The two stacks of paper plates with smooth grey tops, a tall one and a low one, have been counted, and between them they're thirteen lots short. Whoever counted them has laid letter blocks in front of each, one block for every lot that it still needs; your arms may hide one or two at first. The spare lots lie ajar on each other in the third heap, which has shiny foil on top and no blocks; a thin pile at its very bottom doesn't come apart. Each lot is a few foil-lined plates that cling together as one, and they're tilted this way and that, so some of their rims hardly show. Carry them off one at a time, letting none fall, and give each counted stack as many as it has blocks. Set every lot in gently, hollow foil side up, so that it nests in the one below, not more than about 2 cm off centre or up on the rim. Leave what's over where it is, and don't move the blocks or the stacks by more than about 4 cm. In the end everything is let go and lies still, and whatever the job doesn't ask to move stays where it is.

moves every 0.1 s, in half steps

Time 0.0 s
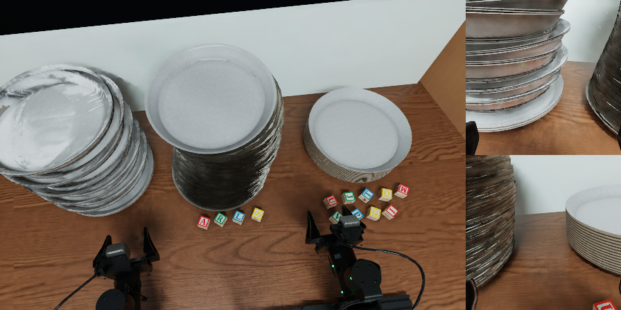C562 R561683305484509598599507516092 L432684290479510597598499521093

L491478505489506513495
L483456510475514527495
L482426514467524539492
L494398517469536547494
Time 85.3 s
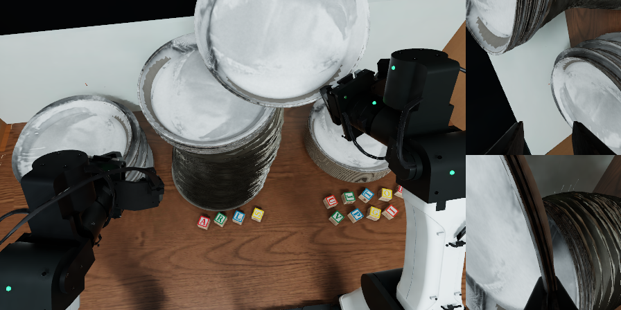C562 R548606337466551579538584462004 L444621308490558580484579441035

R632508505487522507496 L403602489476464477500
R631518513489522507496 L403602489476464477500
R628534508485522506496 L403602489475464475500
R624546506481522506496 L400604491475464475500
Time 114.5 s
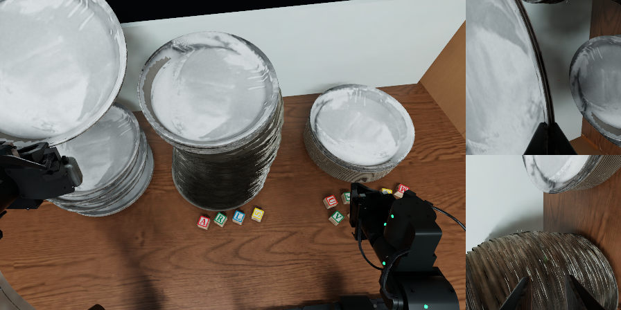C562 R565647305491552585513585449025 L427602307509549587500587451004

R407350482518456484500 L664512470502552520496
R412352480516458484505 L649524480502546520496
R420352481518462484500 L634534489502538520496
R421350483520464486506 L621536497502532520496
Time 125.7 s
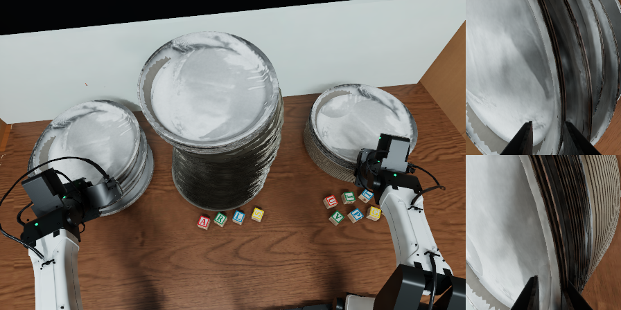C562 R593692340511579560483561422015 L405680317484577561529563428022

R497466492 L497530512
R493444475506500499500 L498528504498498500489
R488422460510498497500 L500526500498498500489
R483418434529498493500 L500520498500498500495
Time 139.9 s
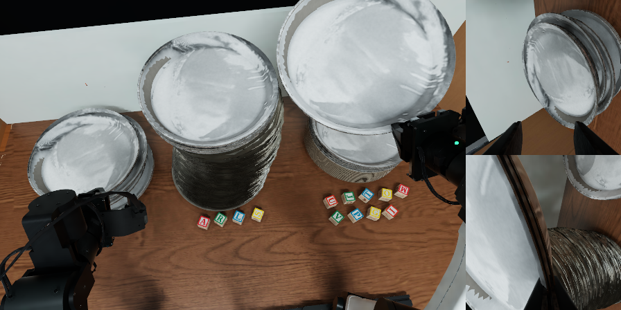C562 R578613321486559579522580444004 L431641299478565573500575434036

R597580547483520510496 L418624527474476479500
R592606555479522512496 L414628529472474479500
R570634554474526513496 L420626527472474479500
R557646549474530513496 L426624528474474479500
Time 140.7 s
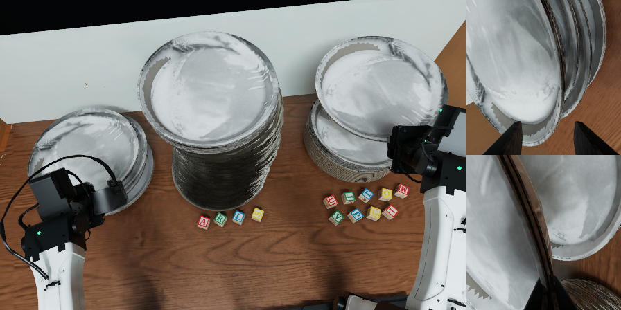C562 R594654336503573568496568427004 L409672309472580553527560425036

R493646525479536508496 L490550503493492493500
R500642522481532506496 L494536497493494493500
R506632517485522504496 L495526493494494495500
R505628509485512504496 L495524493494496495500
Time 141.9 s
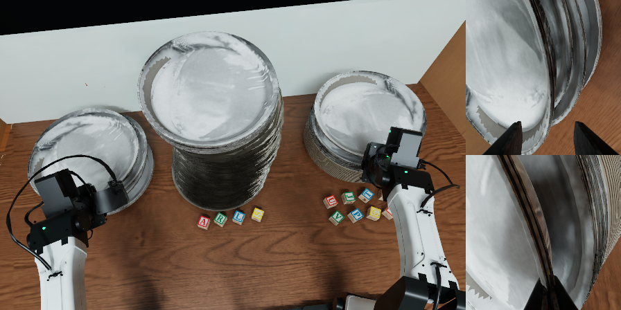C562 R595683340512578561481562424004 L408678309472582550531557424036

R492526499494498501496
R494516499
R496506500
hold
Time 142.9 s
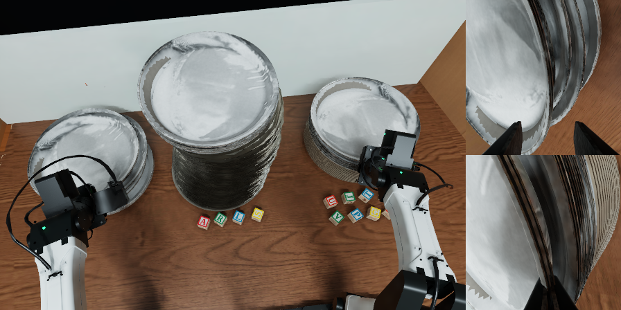C562 R594688340511580559481560422004 L408678309472582550531557424036

R506502499500498500514
R506498497500498500509
R505482492500498500506
R504468486
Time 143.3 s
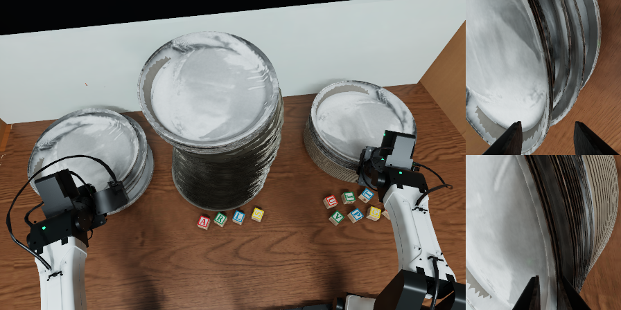C562 R594688339511580558482559422013 L408678309472582550531557424036

R501444470504500500500 L497522510
R499420458510500499500 L492544517502500498500
R493412435531500495500 L487552525
R490422412543500493500 L487546525
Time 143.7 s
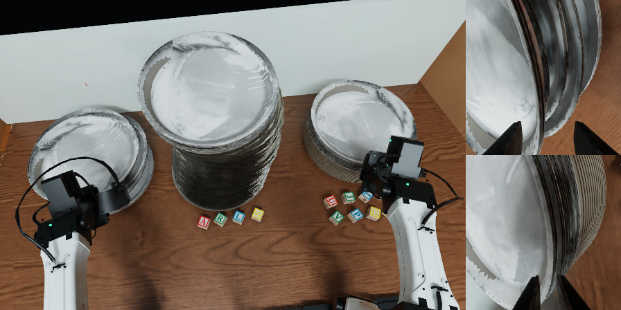C562 R592679331512576564483565426013 L406685311472583549532556424036

R484460394541500493500 L491528527
R481484397533498494500 L493520525
R485500420525498497500 L496510520
R489500438521498496500 L496506516
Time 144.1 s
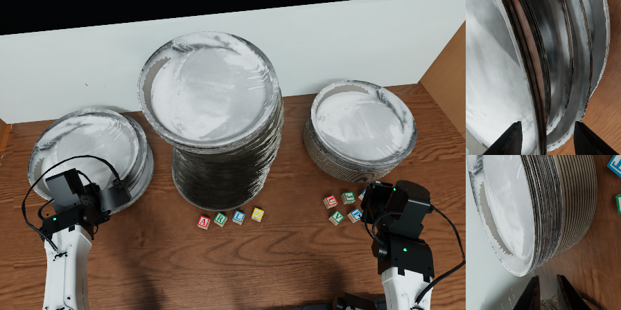C562 R589676316515562577485578440013 L405689314472583549532556424036

R496500465510498499500 L499500512504502498469
R500502482 L499498510504502498469
R503500494 L501496510504502500487
R503504494 L505498507
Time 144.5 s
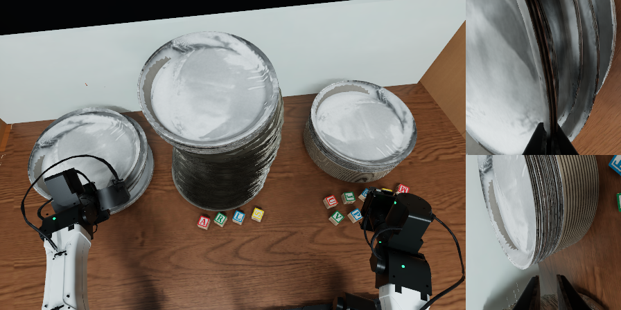C562 R588675313516557581486582445013 L404689315472582550533557425005

R503504494 L505498507
R503504494 L505498507
R500504496 L503482508508504503490
R498504496 L501466508516504504495
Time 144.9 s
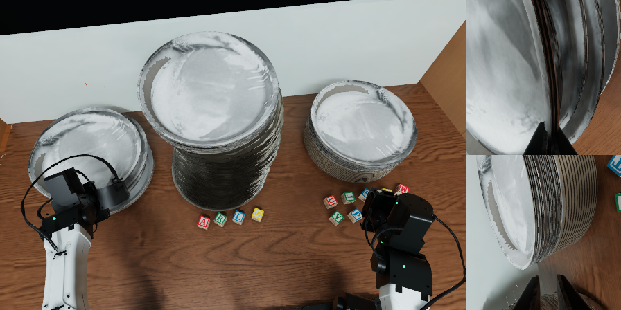C562 R589675312515557581486582444013 L404689316472582551533558425005

R500504498 L503454506516504502496
L503440506518504502496
L503434508518504502496
L501430510518502502496
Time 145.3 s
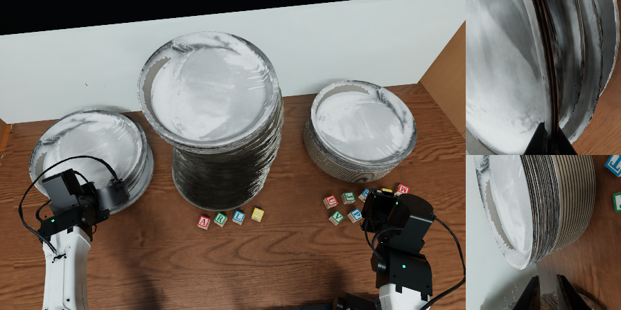C562 R588675312515558580486582444013 L405687315473581552533558426004

L497432512518502504496
L494434515517502506496
L492438513517500506496
L492438513517500506496
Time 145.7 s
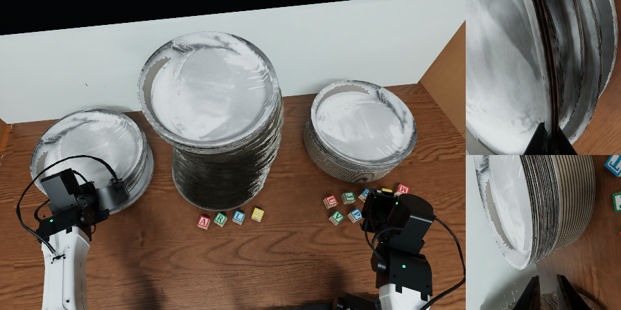C562 R588675312515558580486582444013 L405687315475581553533558426004

L492440513517500506496
L493440511517500506496
L493448509515498506496
L495468508509500505496
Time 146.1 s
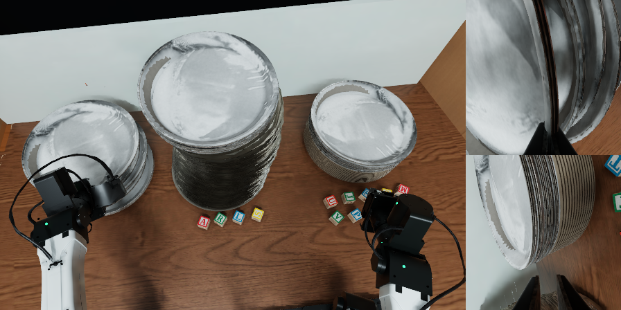C562 R588675312515558580486582444013 L404680316473577558531564430004

L498488504
hold
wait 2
L498482500
L498466496
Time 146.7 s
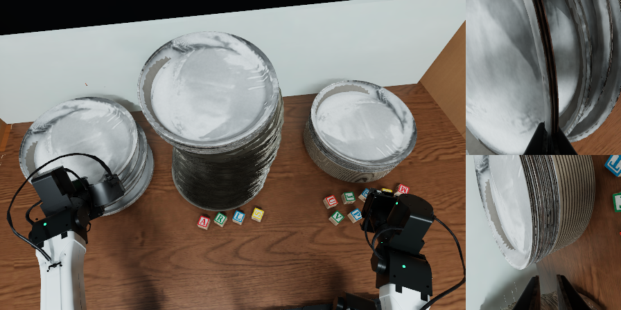C562 R588675312515558580486582444013 L404678317472576559531565430004

L493438489502504500496
L490422483504510502496
L484396480511518505496
L484376478517524510496
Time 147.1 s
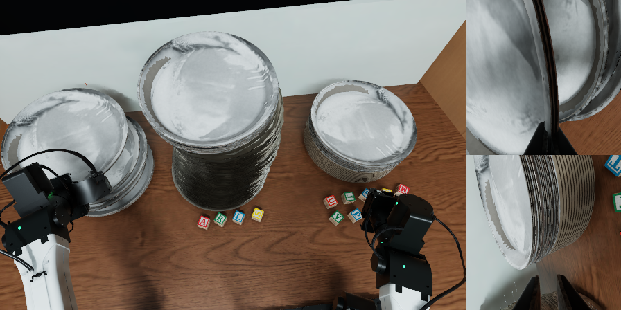C562 R588675312515558580486582444013 L400664314473574561529567432004

L484362478521530510496
L488358481525534513496
L490358483525536513496
L493362487525538511496
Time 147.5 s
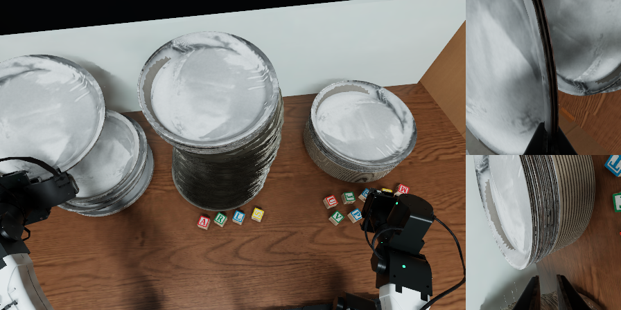C562 R588675312515558580486582444013 L395637308474562574515578440004

R483478494502494498500 L501368494525540509496
R467454490505486494500 L508378499523540507496
R447418486509476491500 L540386500524542505496
R431378490517468488500 L564388501525542507496
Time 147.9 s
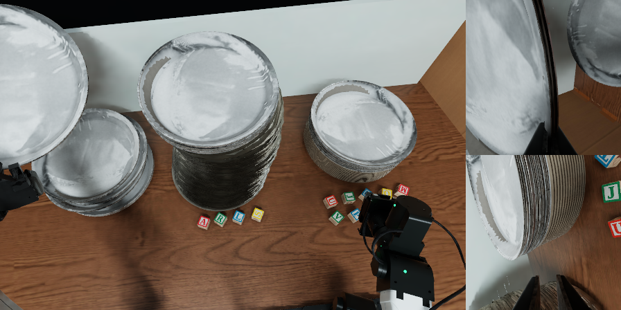C562 R584673309511560579490580441013 L396613305482549585500587450004

R419352489522460486508 L604414502518542504496
R409346484520456484508 L626440504508542503496
R404342481522454484507 L642480512500540500496
R404346479520454484500 L647504518498536502496
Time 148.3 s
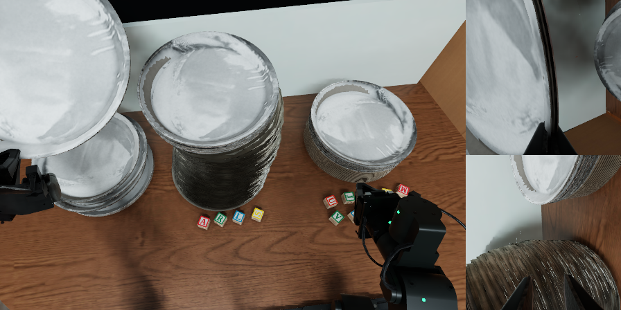C562 R569650306494553585509585448023 L418600304499541591484590459004

R408354480518456486506 L645526516494530501496
R414358480516460484500 L640534512492522503496
R416358478516462484506 L629540514490516503496
R420358479518464484500 L620546522486512502496
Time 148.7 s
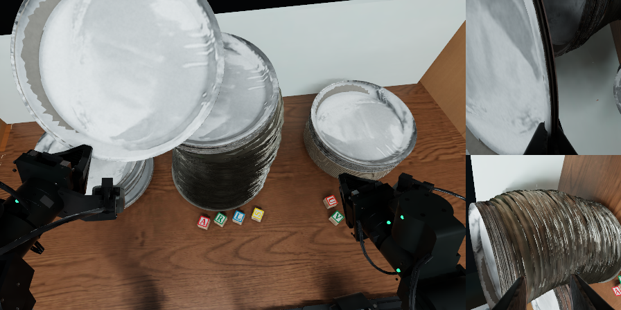C562 R553628301474549583527586457031 L447599305519538590470590468004

R422358479520464484505 L608548528486506502496
R422360479520466484500 L601548531489504505496
R424368481520468486505 L583544529491498505496
R425374486517470488500 L570540524493496505496
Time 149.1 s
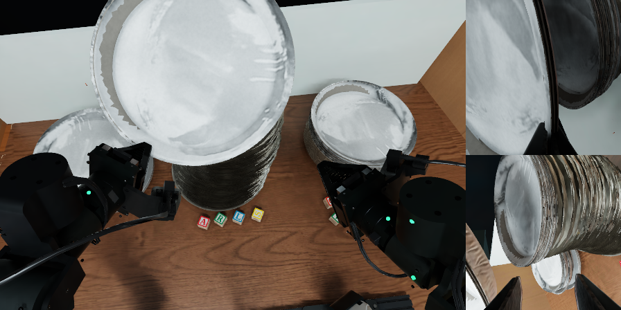C562 R538607297458547578542586471037 L469602307530539587463589473004

R433416509515476490500 L548534519494490503496
R436450529517480492500 L538534518492486503496
R454492533511486493500 L518534518490484503496
R464502530509490495500 L504534523490484503496
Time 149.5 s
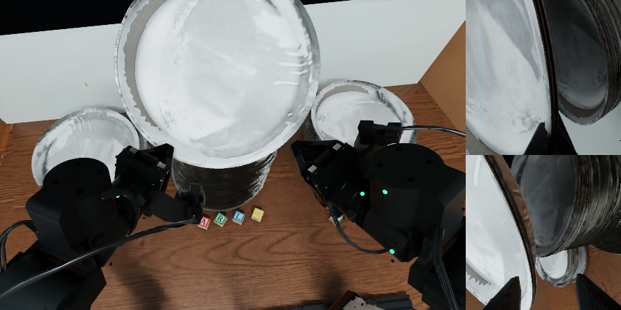C562 R528601303453545576548585479037 L476602306530538587462589474004

R481506512506494497500 L495532524490486503496
R492502501 L498530520490490501496
R499494494 L502530518492492501496
R501486490 L504530517492494501496
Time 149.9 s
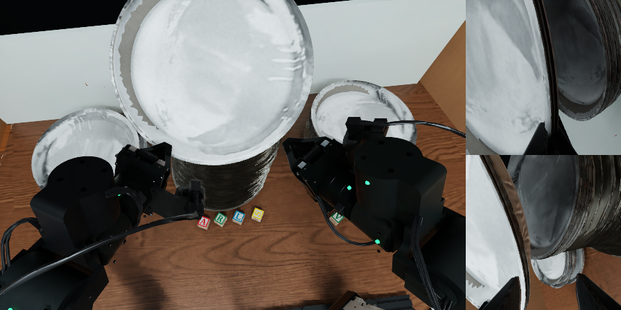C562 R526603305453546575550584479037 L475603307527539588463589472004

R501486490506498503500 L504528517492496501496
R501488492 L503520512494496501496
R499490494 L501512506
R498496496 L500506500
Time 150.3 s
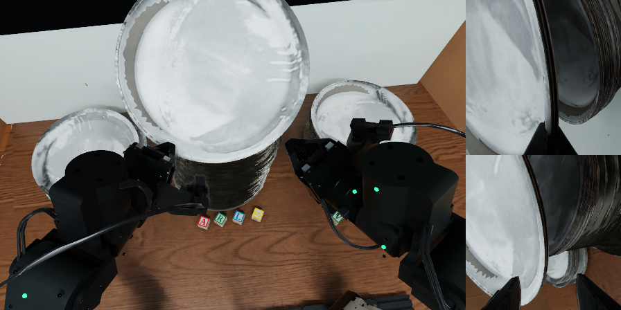C562 R527602304452544576549585481037 L475606309525542587463587469004

hold
hold
hold
hold
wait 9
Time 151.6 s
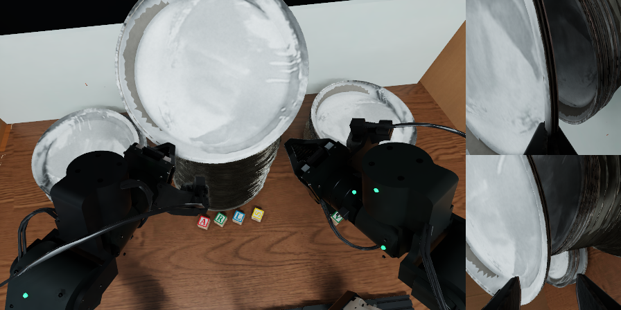C562 R526602304452544576549585482037 L475606309525542587463587468004

hold
R489514523
R481530546500498502500
R478540550
